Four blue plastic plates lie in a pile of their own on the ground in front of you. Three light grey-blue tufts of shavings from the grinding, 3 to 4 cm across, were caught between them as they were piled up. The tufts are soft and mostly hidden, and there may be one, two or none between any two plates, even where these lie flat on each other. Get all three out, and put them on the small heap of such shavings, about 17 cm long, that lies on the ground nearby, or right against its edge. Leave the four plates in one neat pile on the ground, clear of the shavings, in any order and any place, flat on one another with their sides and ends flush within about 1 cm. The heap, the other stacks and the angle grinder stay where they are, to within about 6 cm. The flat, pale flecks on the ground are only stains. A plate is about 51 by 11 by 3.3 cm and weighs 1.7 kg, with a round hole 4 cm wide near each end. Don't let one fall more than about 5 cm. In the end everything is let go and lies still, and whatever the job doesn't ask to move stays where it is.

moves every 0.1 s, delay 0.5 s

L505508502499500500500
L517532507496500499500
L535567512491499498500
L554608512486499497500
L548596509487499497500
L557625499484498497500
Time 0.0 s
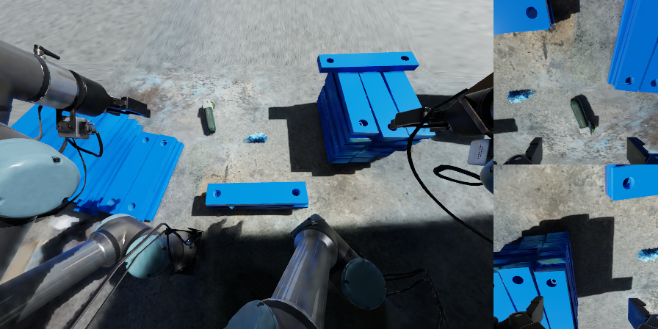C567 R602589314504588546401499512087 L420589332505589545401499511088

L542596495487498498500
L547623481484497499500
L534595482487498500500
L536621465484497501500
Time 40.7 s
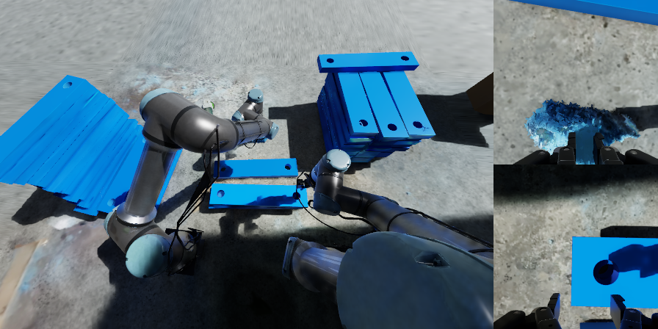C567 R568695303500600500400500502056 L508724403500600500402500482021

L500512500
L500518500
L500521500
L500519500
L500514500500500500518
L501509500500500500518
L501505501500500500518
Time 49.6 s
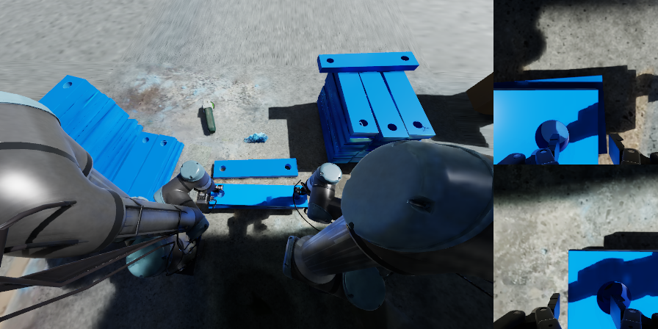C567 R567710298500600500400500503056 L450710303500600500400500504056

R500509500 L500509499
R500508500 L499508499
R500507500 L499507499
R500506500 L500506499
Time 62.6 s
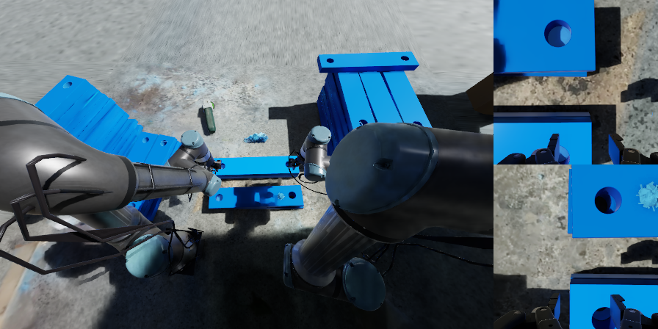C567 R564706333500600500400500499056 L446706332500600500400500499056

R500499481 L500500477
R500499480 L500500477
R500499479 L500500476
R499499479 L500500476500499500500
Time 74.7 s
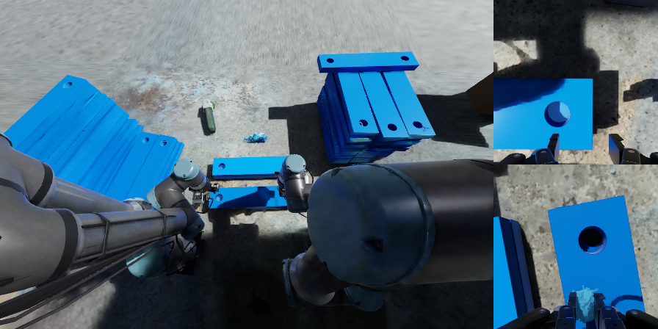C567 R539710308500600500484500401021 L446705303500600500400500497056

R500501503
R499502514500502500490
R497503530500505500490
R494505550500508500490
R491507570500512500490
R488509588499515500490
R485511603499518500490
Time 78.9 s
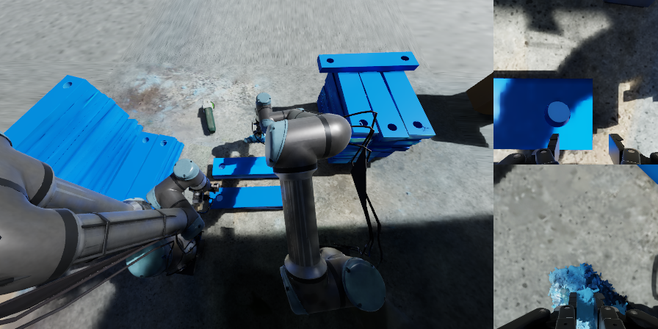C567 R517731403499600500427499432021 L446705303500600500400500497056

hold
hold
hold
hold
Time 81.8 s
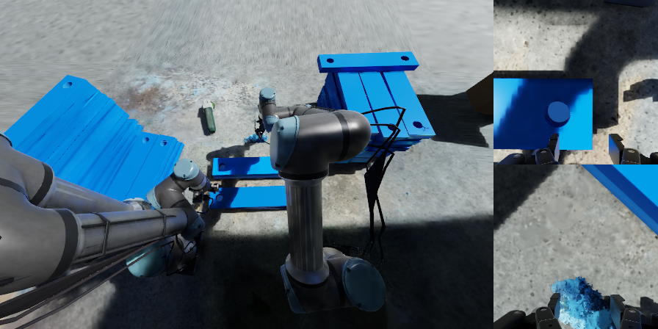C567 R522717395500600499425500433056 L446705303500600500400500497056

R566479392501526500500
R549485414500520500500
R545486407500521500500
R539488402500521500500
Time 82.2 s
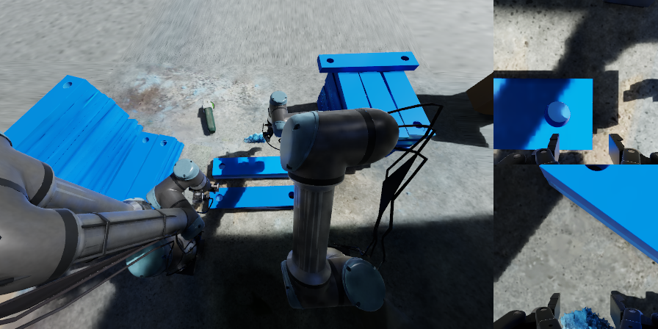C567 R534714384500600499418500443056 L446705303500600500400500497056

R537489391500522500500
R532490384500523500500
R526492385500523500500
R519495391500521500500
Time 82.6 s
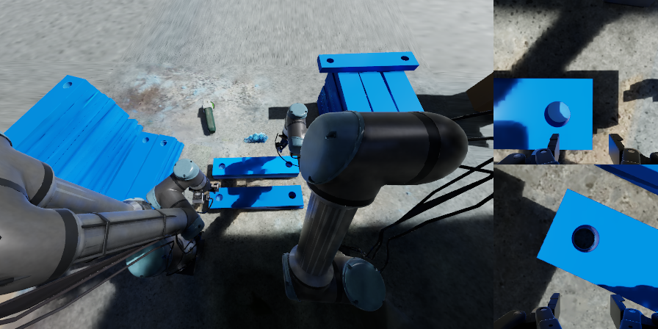C567 R550709362500600500408500460056 L446705303500600500400500497056

R513497404500518500500
R508498420500515500500
R504499441500511500500
R502500462500507500500
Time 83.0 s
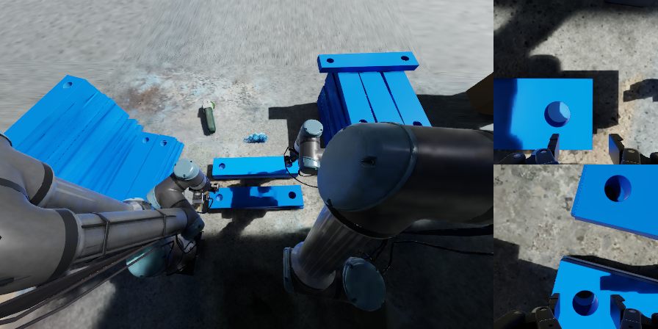C567 R559706338500600500403500477056 L446705303500600500400500497056

R501500478500504500500
R500500489
R500500494
R500500497
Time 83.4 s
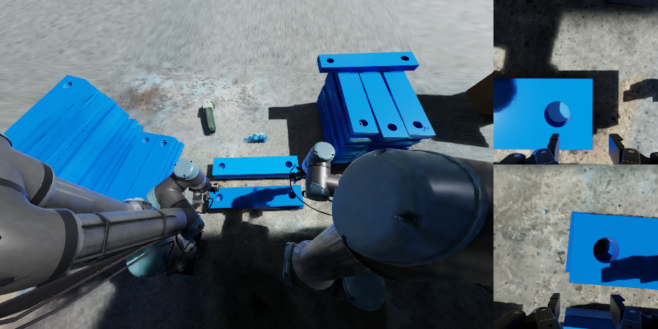C567 R563705312500600500400500493056 L446705303500600500400500497056

hold
hold
hold
hold
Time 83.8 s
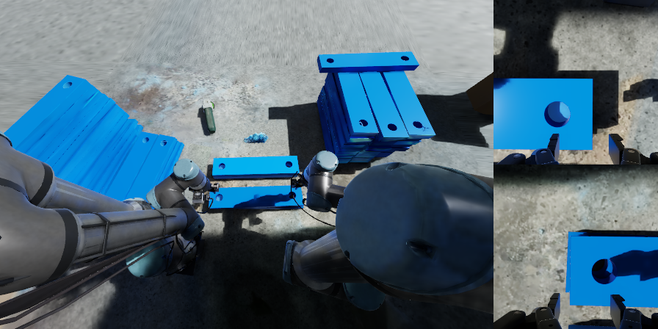C567 R563705307500600500400500497056 L446705303500600500400500497056

hold
R500506499 L500505498
R500511496 L500510496
R500517494 L500515494
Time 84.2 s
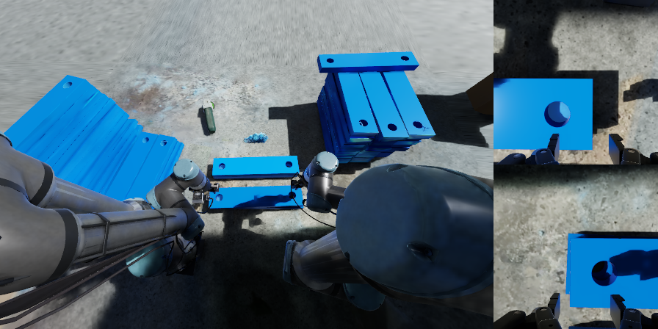C567 R564705306500600500400500497056 L446705303500600500400500497056

R500521492 L501518493
R500518493 L500516494
R501519493 L500516494
R501519492 L500517494
R501521492 L500518493
R501522491 L500520493500501500500
R500519492 L500517494
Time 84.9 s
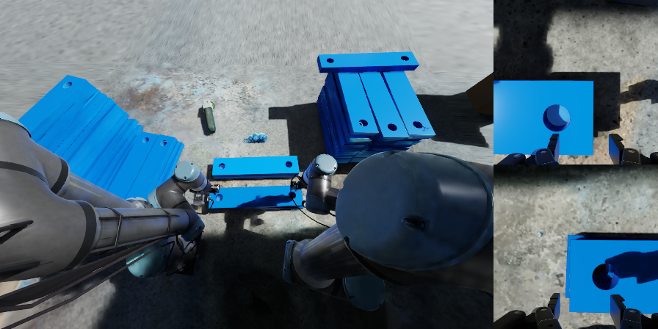C567 R564709305500600500400500497056 L446708301500600500400500496056

R500519494 L500517495
R500518496 L500517497
R500518498 L500517498
R500518499 L500517499
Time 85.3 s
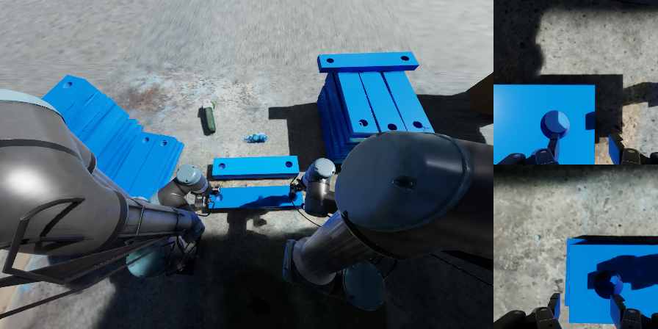C567 R564713304500600500400500497056 L446712300500600500400500496056

R500517499 L500516499
R500515500 L500515499
R500514500 L500513499
R500513500 L501512500
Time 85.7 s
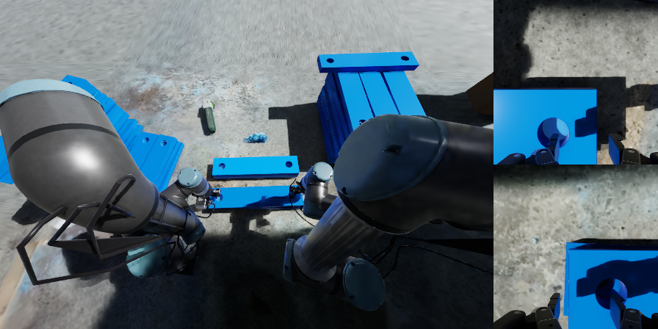C567 R564718302500600500400500497056 L446716299500600500400500497056

R500512500 L501511500
R500511500 L501510500
R500509500 L501509500
R500508501 L501508500
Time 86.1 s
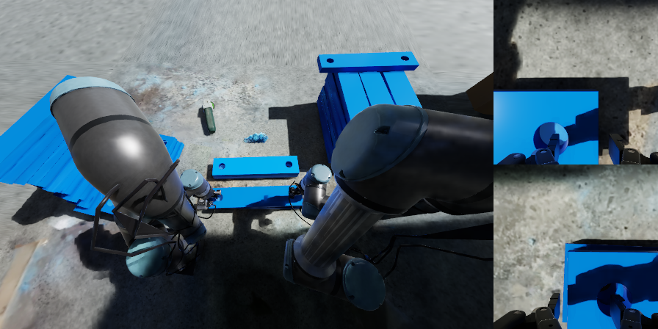C567 R564721302500600500400500497056 L446720299500600500400500497056

R500508501 L501508500
R500507501 L500507500
R500507500 L500506500
R500506500 L500505500
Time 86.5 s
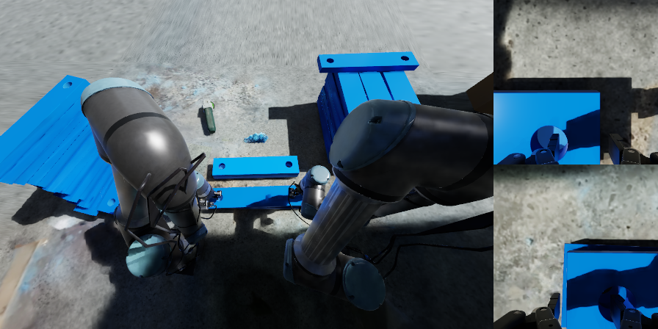C567 R564724302500600500400500497056 L446722299500600500400500497056

R500505500 L500505500
R500505500 L501505500
R500505500 L501505500
R500505500 L501505501
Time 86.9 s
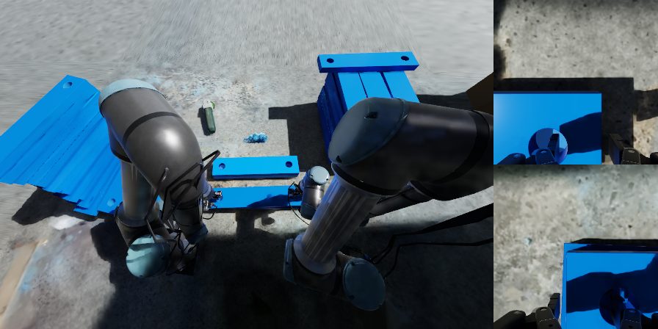C567 R564726302500600500400500497056 L446725299500600500400500497056

R500505500 L501504501
R500505500 L501504500
R500505500 L500504500
R500504500 L500504500
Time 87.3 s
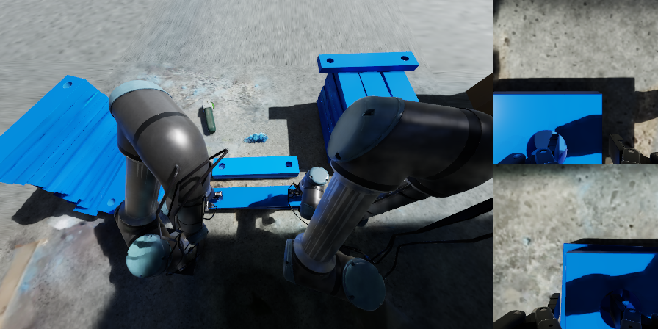C567 R564727302500600500400500497056 L446726299500600500400500497056

R500504500 L500504500
R500504500 L500504500
R500503501500500500460 L500503500500500500460
R500503501500500500460 L501502500500500500460
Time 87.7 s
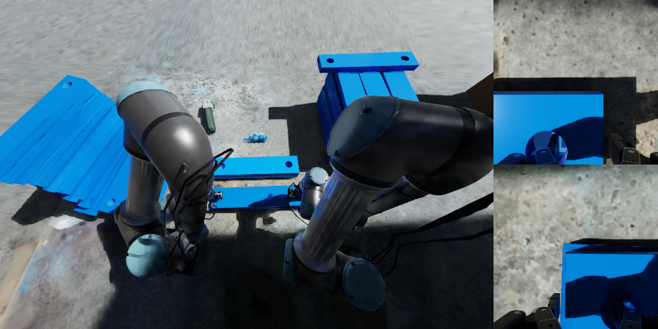C567 R564728302500600500400500497056 L446727299500600500400500497056

R500502501500500500460 L501501500500500500460
hold
R500501500500500500460 L501500500500500500460
R499501500500500500462 L500500500500501500461
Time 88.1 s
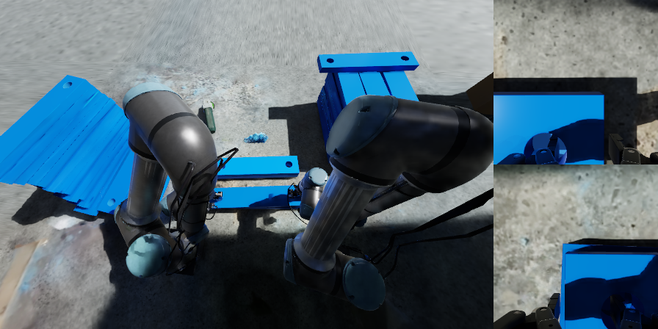C567 R564729302500600500400500497056 L446727299500600500400500497056

R500498498500500500462 L500500500500501500461
R500498499500500500462 L500500500500500500461
R500498499
hold
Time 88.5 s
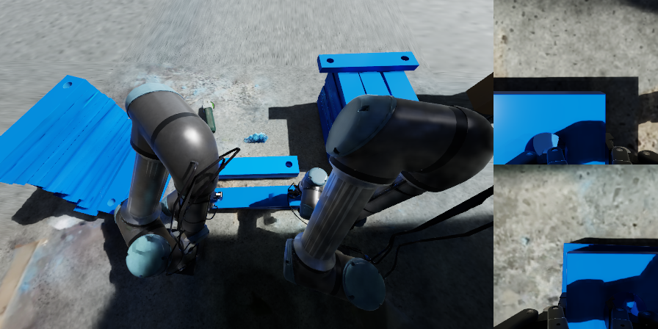C567 R564729302500600500400500497038 L446728299500600500400500497039

hold
hold
hold
hold
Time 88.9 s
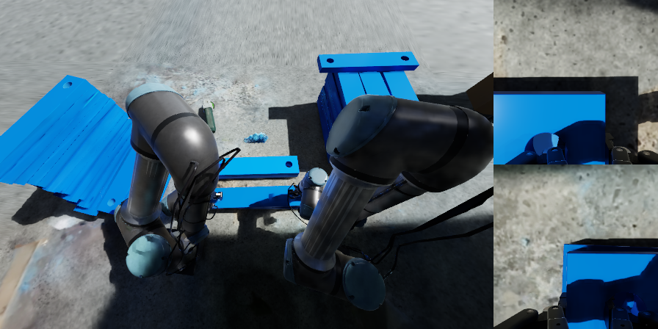C567 R564729302500600500400500497038 L446728299500600500400500497039

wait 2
R500490500 L500490500
R500480500 L500480500
R501463516 L500463516
R501449532 L500449532
R501457537 L500456538
R500468537 L500467538
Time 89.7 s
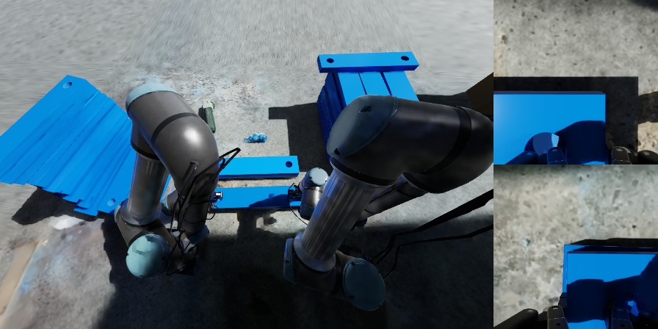C567 R564728302500600500400500497038 L446728299500600500400500497039

R500481533 L499480533
R500491528 L499490530
R500496526 L499496528
R500499525 L500499527
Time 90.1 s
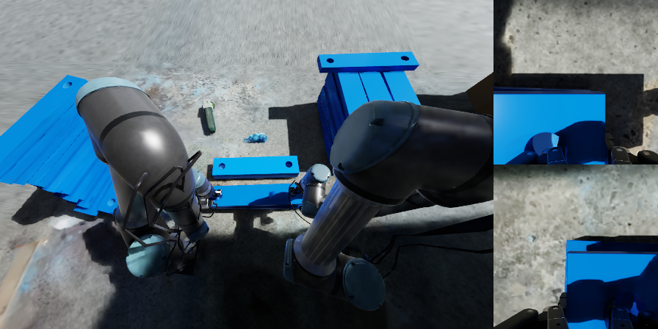C567 R565721304500600500400500497038 L446721302500600500400500497039

R500501523 L499500524500501500490
R500502522 L499502524
R500502522 L499502524
R500502523 L500502524
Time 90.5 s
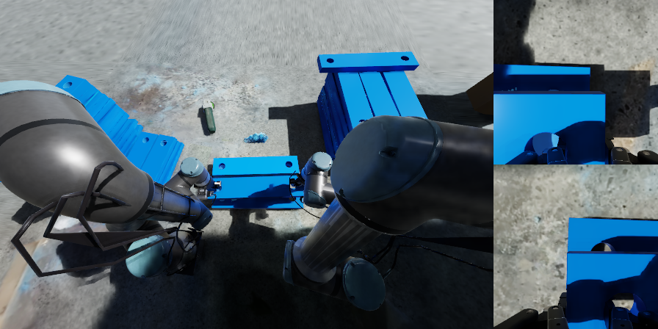C567 R564715313500600500400500497038 L446715310500600500400500497039

R500502524 L500502525
R501502524 L500502525
R500503524 L500502525
R500502522 L499502524
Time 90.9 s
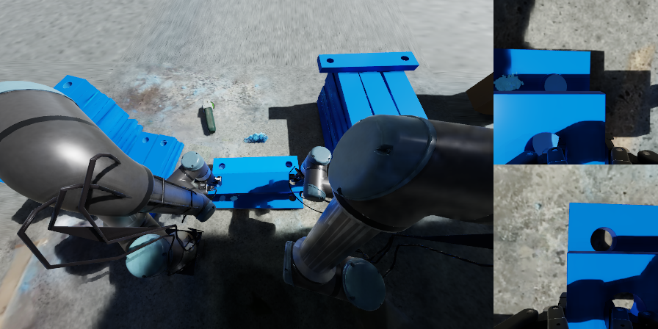C567 R564715319500600500400500497038 L446715317500600500400500498039

R500503522 L499502524
R500502522500501500490 L499503524
R500503523 L499503525
R500503524 L499503525
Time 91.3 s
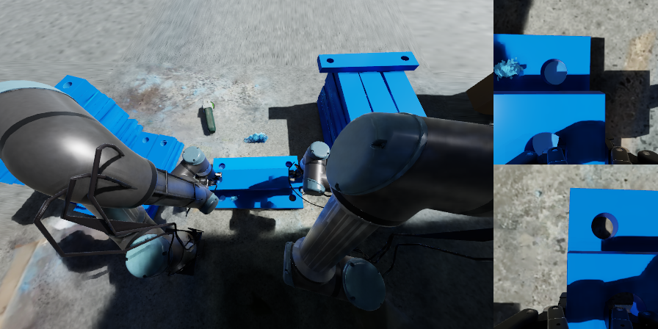C567 R565716324500600500400500497038 L446715322500600500400500498039

R500503524 L499503525
R500502524 L499502525500500499490
R500502522 L499502523
R500502521 L499502523
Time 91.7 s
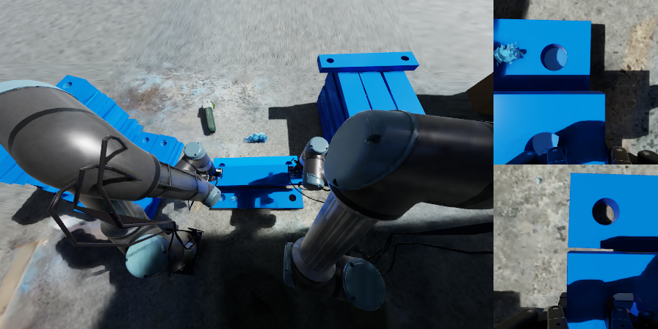C567 R565716329500600500400500497038 L446716327500600500400500498039

R500502520 L499502521
R500502519 L499502520
R500502518 L499502519
R500502516 L499501517
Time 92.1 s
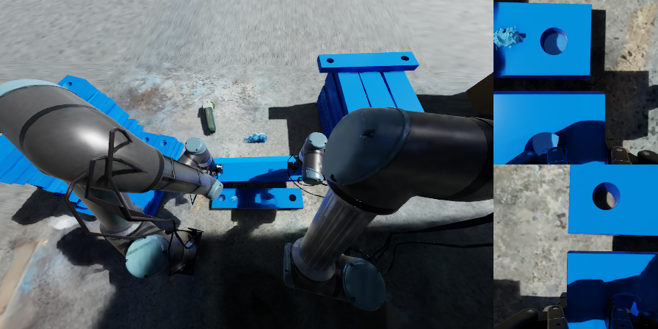C567 R565717335500600500400500498038 L446717334500600500400500498039

R500502515 L499501516
R500502513 L499501514
R500502512 L499501513
R500502511 L499501512
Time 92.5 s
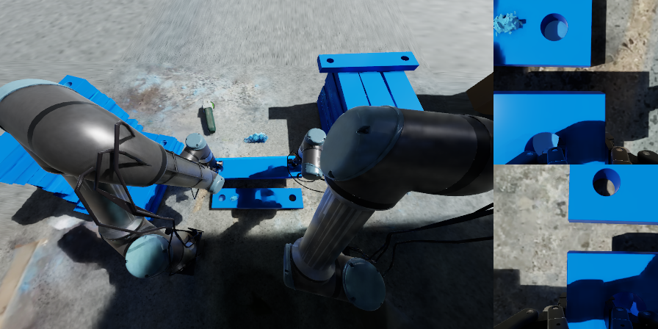C567 R565717340500600500400500498038 L446717338501600500400501498039

R500502510 L499501511
R500501509 L499501510
R500501508 L499501509
R500501507 L499500508
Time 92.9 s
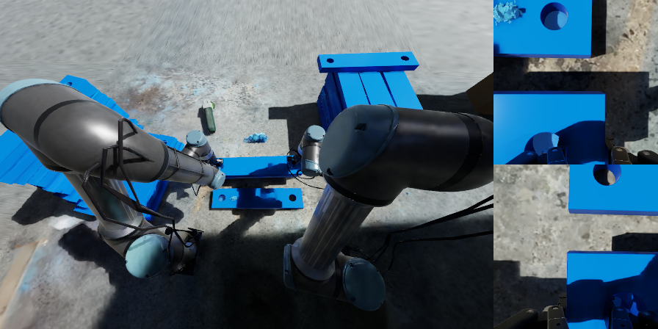C567 R565717343500600500400500498038 L446718342501600500400501498039

R500501506 L499500507
R500501505 L499500507
R500501505 L499500506
R500502503 L499501505
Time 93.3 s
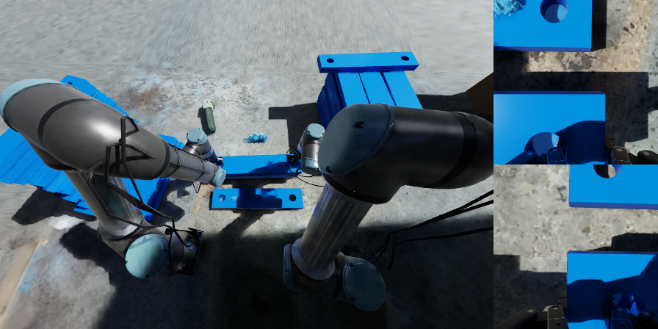C567 R565717345500600500400500498038 L446718344501600500400501498039

R500503502 L499502503
R499504501 L498503502
R499505501 L498504502
R499505501 L498504502
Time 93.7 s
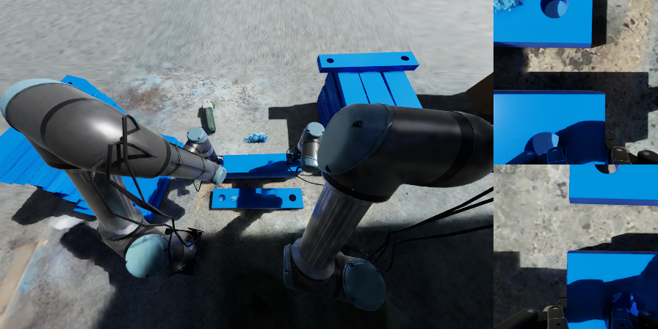C567 R565718347500600500400500498038 L447718346501600500400501498039

R500505501 L499504502
R500505501 L499504502
R500505501 L499504502
R500505501 L499504502
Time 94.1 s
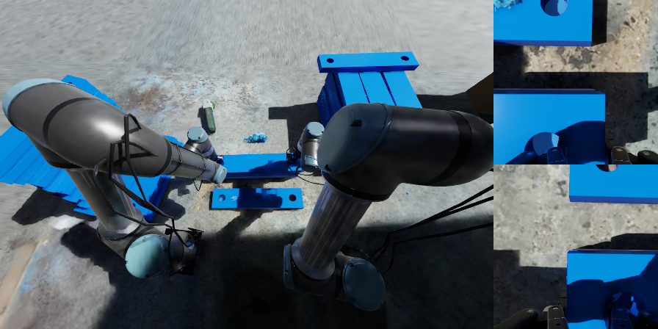C567 R565718347500600500400500498038 L447718346501600500400501498039

R500504501 L499503502
R500503501 L499502502
R500502500 L499501501
hold
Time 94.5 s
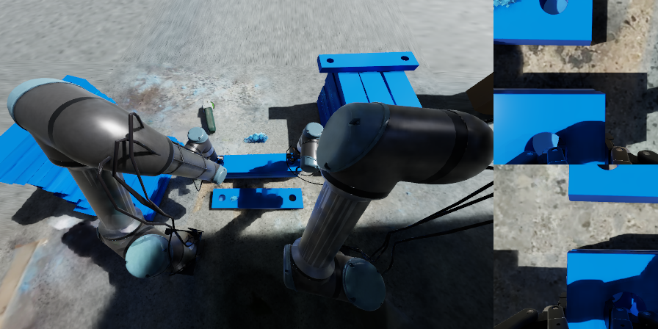C567 R565719347500600500400500498038 L446720346501600500400501498039

hold
hold
R500501500500501499518 L499500501500501500517
R500500500500501499518 L499500501500501500517
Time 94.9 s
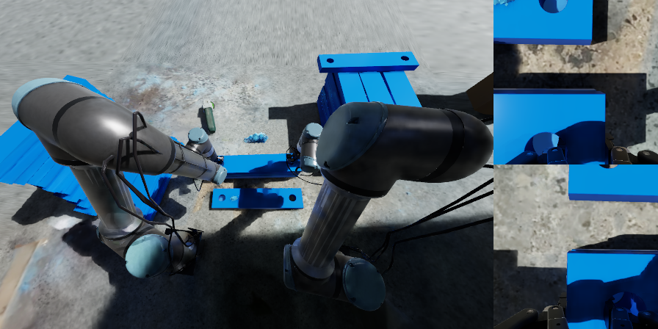C567 R565720347500600500400500498038 L446720346501600500400501498039

R500500500500501499518 L499500500500501500517
R501500500500501499518 L500500500500501500517
R501500500500500500518 L500500500500500500517
R500500500500500500505
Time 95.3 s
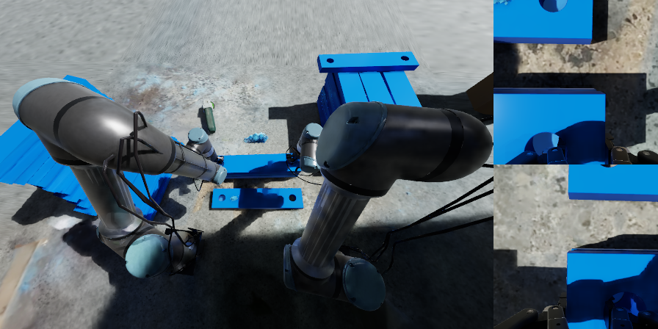C567 R565720348500600500400500498038 L446720346501600500400501498039

hold
hold
hold
hold
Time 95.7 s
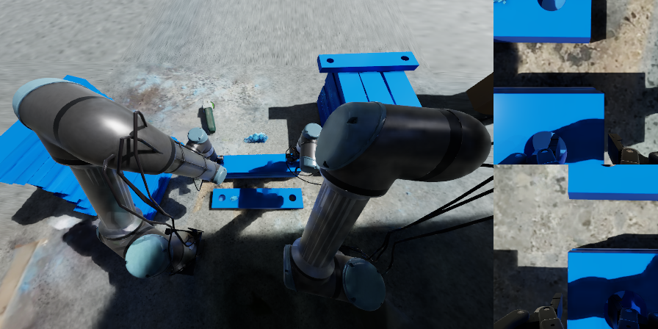C567 R565720348501600500400501499054 L446720347501600500400501499055

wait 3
R500484500 L500484500
R500468500 L500468500
R500461493 L501461493
R500460487 L501460487
R500471480 L501471481
R501482477 L501482477
R501491475 L501491476
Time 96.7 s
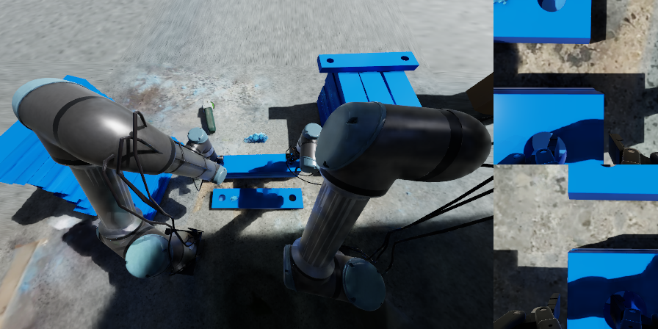C567 R565719348501600500400501499056 L446720347501600500400501499056

R501497475 L501497476
R501500475 L502500476
R501502475 L502501476
R501502477 L502502478
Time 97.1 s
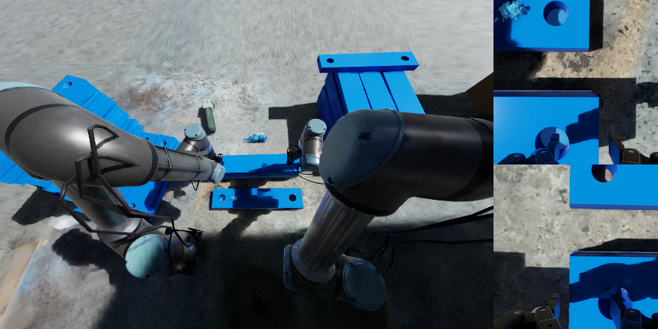C567 R565711345501600500400501499056 L446711344501600500400501499056

R502502477 L501502478
R502502477 L501502478
R502502477 L501502477
R501502476 L501502477500501500500
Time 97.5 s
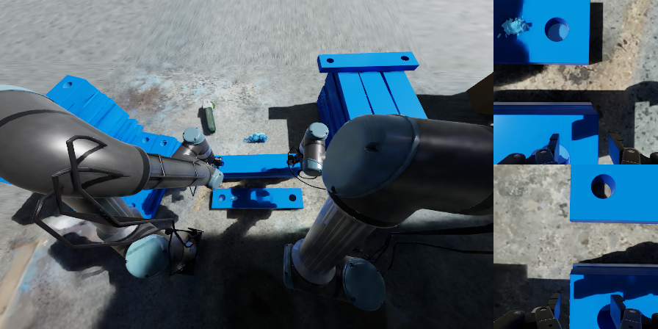C567 R565710339501600500400501499056 L446710338501600500400501499056

R501502476 L501503476
R501503475500501501500 L501503476
R501502477 L501503478
R501502477 L502502478
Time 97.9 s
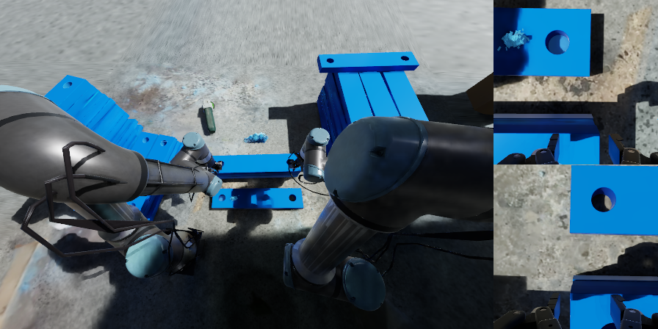C567 R565710334501600500400501499056 L447710333501600500400501499056

R501502477 L502502478
R501502477 L502502477
R501503476 L501502477
R501503476 L501503477
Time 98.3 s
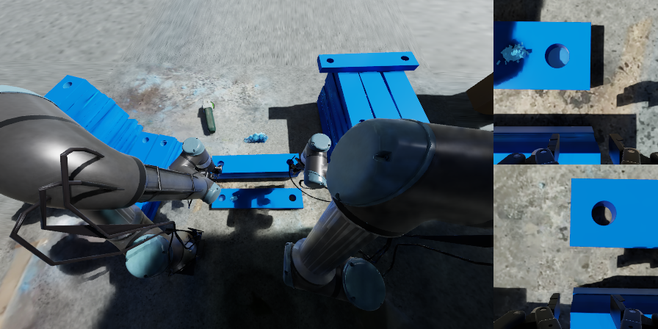C567 R565711327500600500400500499056 L447711327501600500400501499056

R501503477 L501503478
R501502478 L501502479
R501501483 L501502484
R501501484 L501501485
